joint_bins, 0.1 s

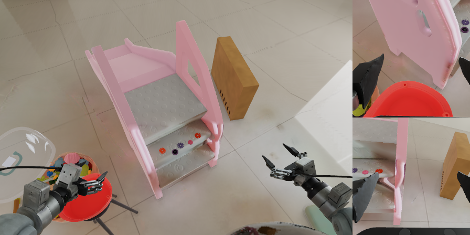R joints -96 58 69 133 34 -27 -30, 425 -306 569, 90 35 -25, 39 -91 13, 91. L joints 141 -31 -111 -135 -75 36 11, 389 335 573, 75 -28 -60, -40 -91 -7, 86. Camera 116 68 1222, 59 -3 -81, -5 -100 0

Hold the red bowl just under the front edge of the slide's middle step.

127 118 124 124 123 140 125 223 136 123 120 130 143 124 149 204
